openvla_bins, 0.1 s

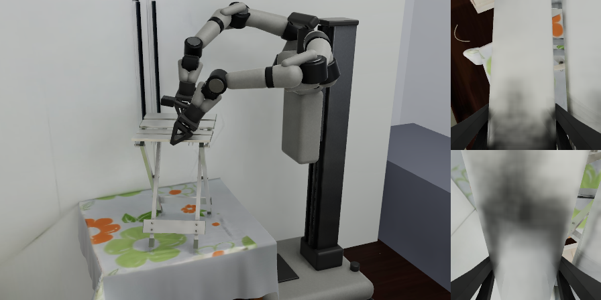R -148 -118 1827, -14 90 42, -6 42 -91, 55. L -161 -36 1651, -59 74 33, 6 -36 93, 55. Camera 919, 0 -94 -34

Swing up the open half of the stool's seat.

128 128 131 127 128 128 40 128 127 130 128 128 128 41
